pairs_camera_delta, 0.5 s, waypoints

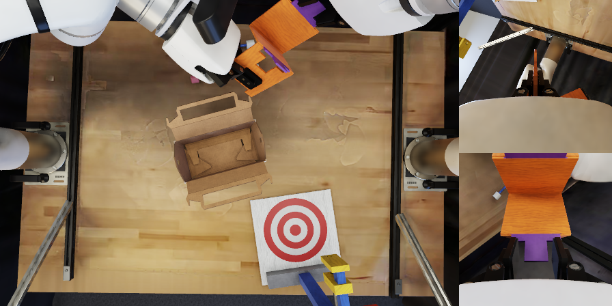R 131 -219 447, -44 -23 87, -74 -45 -49, 37. L 40 -128 520, 75 45 49, 23 -86 45, 3. Camera 860, 0 -3 -100

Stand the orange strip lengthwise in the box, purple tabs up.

R: position x=+0 y=+0 z=+0 rotation rx=+0.0 ry=+0.1 rz=+0.1 grip=-37 | L: position x=+0 y=+0 z=+0 rotation rx=-0.1 ry=+0.0 rz=-0.2 grip=-3
